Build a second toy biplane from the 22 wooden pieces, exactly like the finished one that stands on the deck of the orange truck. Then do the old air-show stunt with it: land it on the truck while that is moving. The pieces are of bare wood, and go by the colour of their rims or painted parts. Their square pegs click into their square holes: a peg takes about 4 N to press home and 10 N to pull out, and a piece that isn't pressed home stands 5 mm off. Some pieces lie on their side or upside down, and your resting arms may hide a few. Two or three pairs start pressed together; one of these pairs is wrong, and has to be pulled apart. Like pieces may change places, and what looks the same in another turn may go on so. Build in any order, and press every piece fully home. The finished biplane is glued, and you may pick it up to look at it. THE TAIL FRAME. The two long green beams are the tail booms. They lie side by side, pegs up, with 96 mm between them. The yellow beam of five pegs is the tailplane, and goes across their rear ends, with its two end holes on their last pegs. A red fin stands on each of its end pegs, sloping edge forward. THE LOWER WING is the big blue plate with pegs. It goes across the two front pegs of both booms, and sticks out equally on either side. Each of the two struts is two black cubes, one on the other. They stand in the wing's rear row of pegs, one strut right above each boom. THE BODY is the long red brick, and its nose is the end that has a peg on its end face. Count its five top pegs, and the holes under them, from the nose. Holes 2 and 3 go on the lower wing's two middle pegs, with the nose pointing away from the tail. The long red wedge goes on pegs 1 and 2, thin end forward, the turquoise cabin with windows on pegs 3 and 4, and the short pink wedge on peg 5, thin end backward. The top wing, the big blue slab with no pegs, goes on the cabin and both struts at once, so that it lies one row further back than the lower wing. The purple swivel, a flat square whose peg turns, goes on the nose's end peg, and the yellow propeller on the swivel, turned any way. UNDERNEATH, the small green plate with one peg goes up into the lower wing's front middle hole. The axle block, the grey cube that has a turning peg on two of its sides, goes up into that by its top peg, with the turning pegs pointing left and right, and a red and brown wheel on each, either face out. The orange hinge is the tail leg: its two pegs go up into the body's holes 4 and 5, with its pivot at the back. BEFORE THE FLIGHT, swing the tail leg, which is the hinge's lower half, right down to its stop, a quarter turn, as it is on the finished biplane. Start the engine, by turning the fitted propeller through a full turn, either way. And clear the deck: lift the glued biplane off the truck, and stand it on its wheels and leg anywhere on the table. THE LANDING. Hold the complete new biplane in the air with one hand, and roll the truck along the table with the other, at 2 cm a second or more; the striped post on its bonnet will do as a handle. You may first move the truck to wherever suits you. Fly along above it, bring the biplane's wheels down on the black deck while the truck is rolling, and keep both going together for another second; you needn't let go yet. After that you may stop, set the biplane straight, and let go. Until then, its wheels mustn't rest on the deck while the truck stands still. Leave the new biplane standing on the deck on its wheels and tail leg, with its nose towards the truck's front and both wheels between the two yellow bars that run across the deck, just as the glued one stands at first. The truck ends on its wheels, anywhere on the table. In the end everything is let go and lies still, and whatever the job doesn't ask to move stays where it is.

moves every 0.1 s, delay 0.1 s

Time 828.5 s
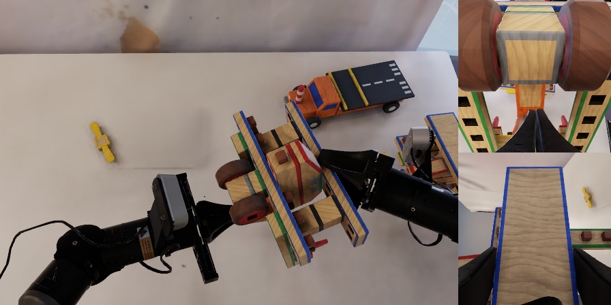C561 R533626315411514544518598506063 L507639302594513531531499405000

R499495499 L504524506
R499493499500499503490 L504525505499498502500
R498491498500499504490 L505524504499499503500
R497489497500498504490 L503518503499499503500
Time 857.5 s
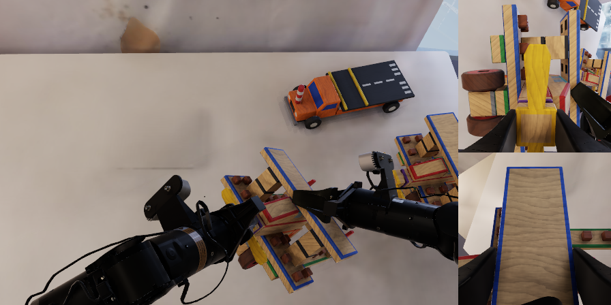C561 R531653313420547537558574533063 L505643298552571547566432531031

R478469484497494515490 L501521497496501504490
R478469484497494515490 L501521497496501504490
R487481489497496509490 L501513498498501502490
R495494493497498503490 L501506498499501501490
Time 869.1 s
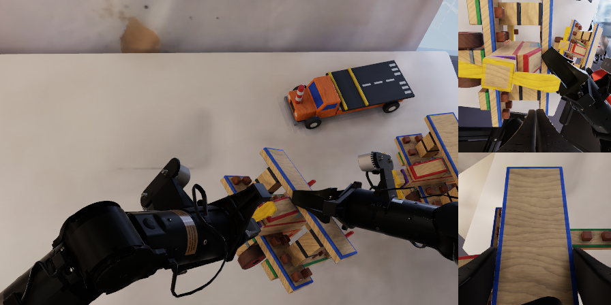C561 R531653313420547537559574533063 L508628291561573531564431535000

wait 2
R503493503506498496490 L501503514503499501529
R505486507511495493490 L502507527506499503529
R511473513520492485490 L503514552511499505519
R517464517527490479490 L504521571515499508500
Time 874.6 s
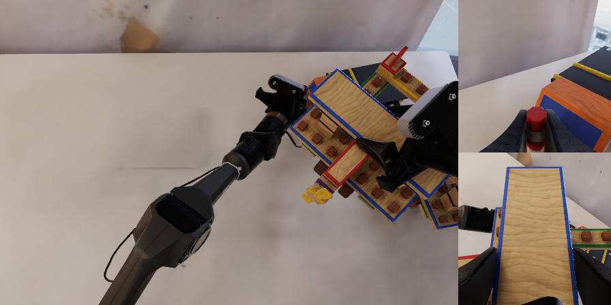C561 R553620327451560563571485569063 L543688398551526582585501447014

hold
hold
L495500498
L490500497
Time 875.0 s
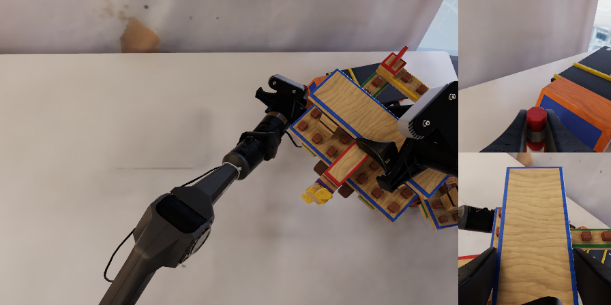C561 R553620327451560563571485569063 L543688398551526582585501447014

L483501495
L480501494
L473501493
L468502492
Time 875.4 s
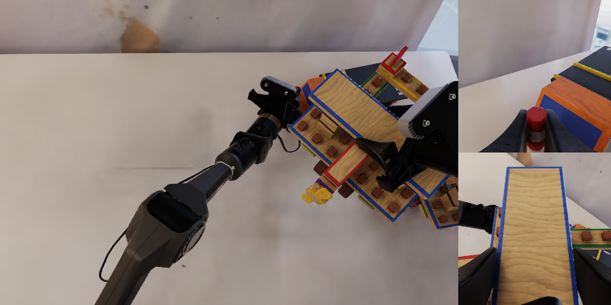C561 R553620327451560563571485569063 L538688397551526582585501447014

L465502491
L464501491
L467501492501501500490
L470501493
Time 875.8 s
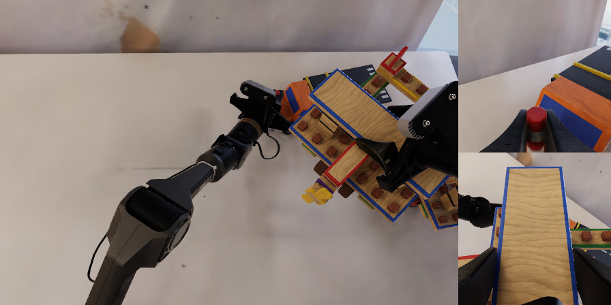C561 R553620327451560563571485569063 L525688393550526582585501448014

L477501495
L482501496
L489500498
L494500499
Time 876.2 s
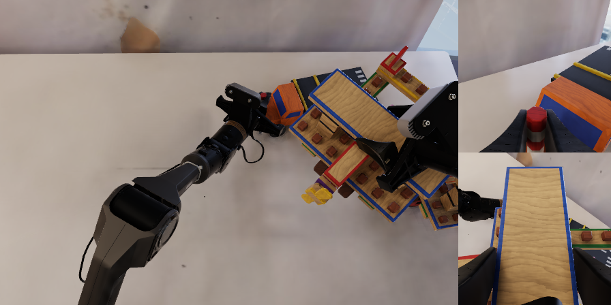C561 R553620327451560563571485569063 L520688392551526582585501447014

L497500499
L497500499
L497500499
L497500499
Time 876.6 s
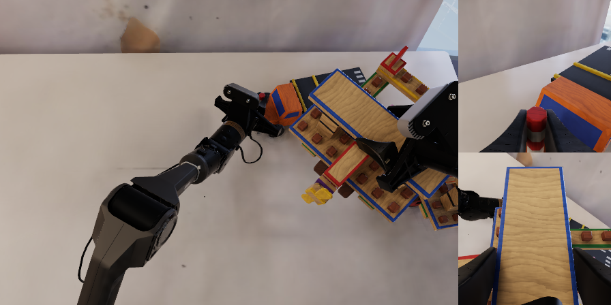C561 R553620327451560563571485569063 L519688392551526582585501447014

hold
hold
hold
hold
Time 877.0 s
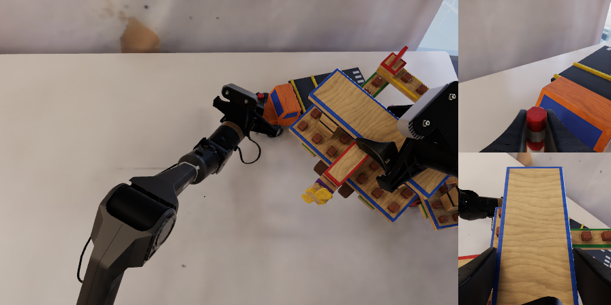C561 R553620327451560563571485569063 L518688392551526582585501447014

hold
R500498510499502501490
R501496520498504501490
R503495538496507503490
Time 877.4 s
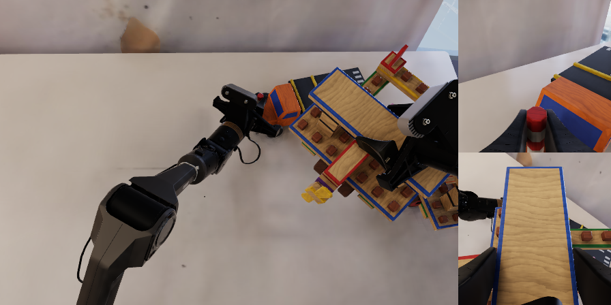C561 R552619328451560564571485569063 L518688392551526582585501447014

R505497552494509503490
R506500559493510503490
R507504561493511503490
R507508560493511503490
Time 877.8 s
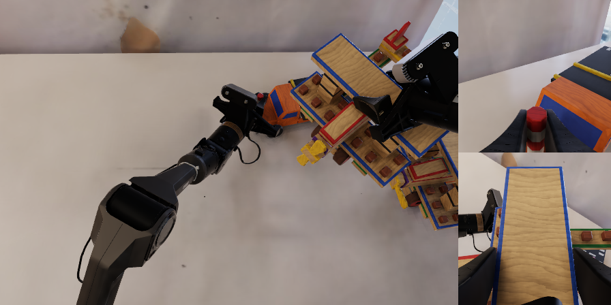C561 R554618345455562565578491563063 L518688392551526582585501447014

R506511558493511503490
R506515557494511503490
R505517555494511504490
R505520554495512504490
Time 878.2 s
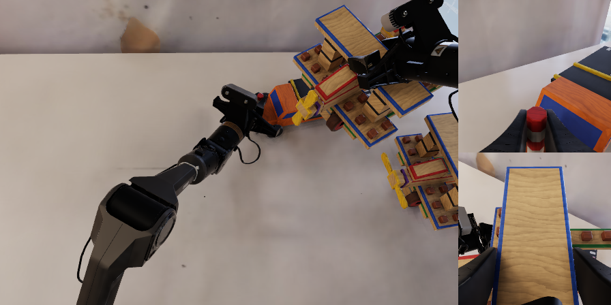C561 R556622366460565565585499553063 L518688392551526582585501447014

R506522553495512504490
R506525551496512503490
R506527550496512503490
R506530546497512503490
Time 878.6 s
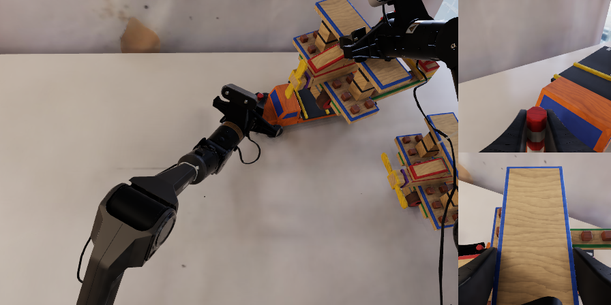C561 R558633387466568565591506541063 L518688392551526582585501447014

R507532544497513504490
R506531534498511503490
R505529525500509502490
R502518513501506501490
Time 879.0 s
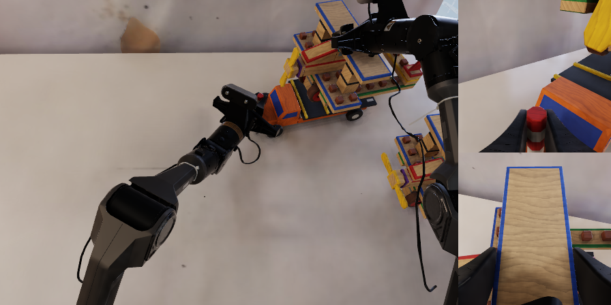C561 R560646399471570565595511530063 L518688392551526582585501447014

R500507506503503500490
R499497501503502499490
R499491500504501499490
R499486499504501499490
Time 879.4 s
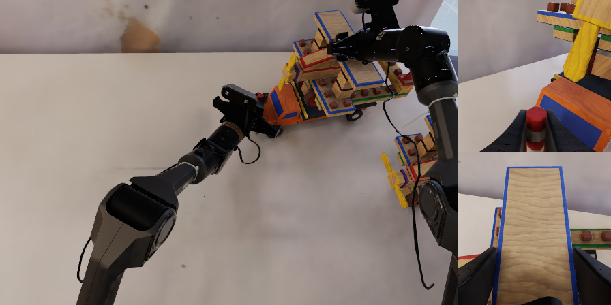C561 R561654401473571565595512527063 L518688392551526582585501447014

R499485499504501499490
R499485498504501499490
R499485498504501499490
R499487498503501499490
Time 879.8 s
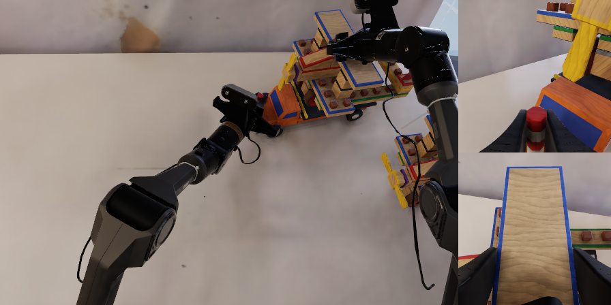C561 R560653401473571565596512527063 L518688392551526582585501447014

R500491499
R501497500
hold
hold
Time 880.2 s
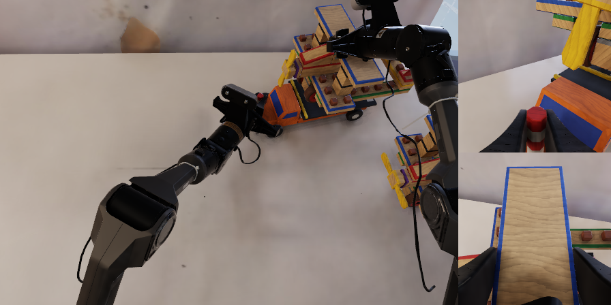C561 R560650401474569567596510527063 L518688392551526582585501447014

hold
hold
hold
hold
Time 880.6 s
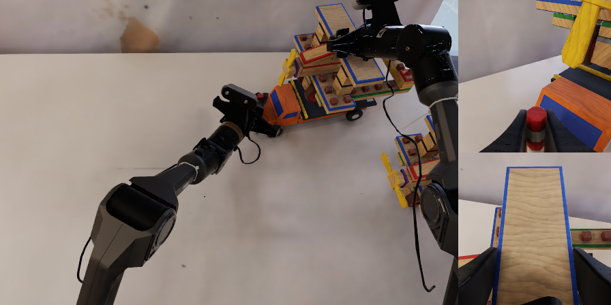C561 R560650401474569567596510527063 L518688392551526582585501447014

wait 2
R500502500
R501502501 L498500500
R501503501501501500490 L496501499
R497508500 L493501498
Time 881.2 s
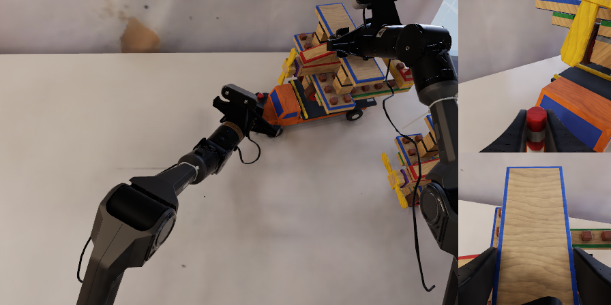C561 R560650401474569568596510527063 L518688392551526582585501447014

R493511499 L489501497
R489511498 L486501497
R486508498 L485502497
R485504498 L484502497
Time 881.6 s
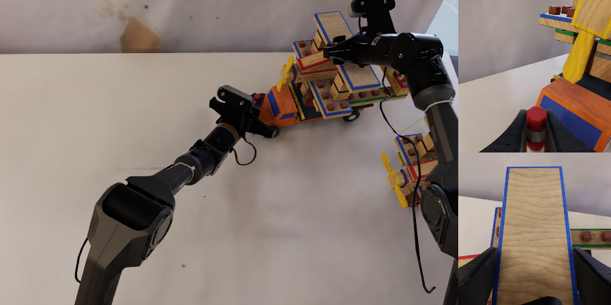C561 R559656401475570567596510525063 L516688391551525582585501447014

R485502498 L484501497
R486501497 L484501497
R486503497501500500490 L484502497
R487504496 L484502497
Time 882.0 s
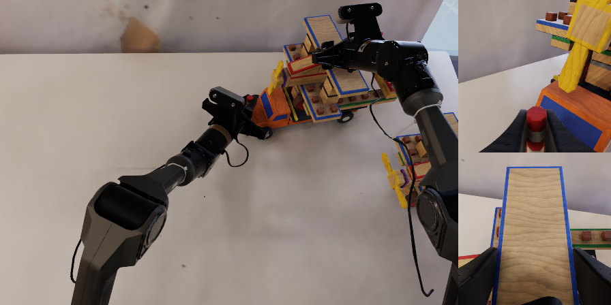C561 R554657400475569568596510526063 L512688390551524582585501447014

R487506496499500499490 L484501497
R487507496 L484502496
R488508495498500499490 L484502497
R488508495 L484501497
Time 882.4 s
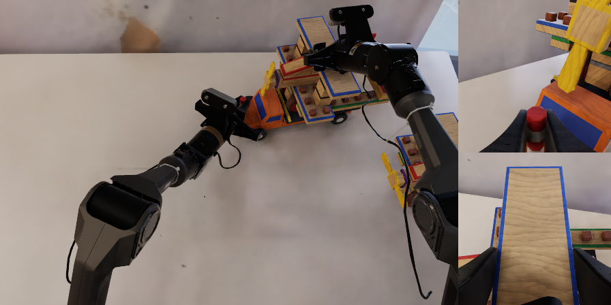C561 R550657399475569568596510526063 L508688389552524582585501447014

R487508495 L484502497
R487508495 L483502496
R487508495 L483501496
R487508495 L483502496
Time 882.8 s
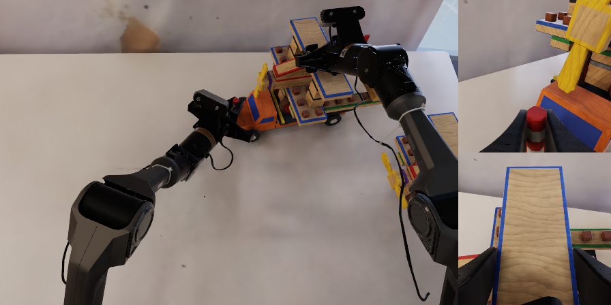C561 R546657398475569568596510526063 L504688388552524582585501447014

R488508495 L484502497
R488508495 L484502497
R488508495 L484501497
R487508495 L483502496
